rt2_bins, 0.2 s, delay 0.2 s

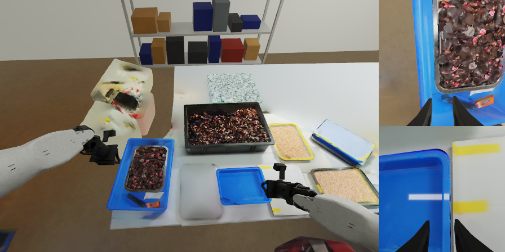R 507 -271 48, 57 21 -79, 5 -97 -23, 27. L 569 380 154, 13 -21 -97, -5 -98 20, 22. Base. Camera 158 61 848, 66 1 -75, 0 -100 -1

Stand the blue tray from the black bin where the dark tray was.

0 116 125 144 128 129 128 173 128 128 128 128 128 128 194 128 128 128
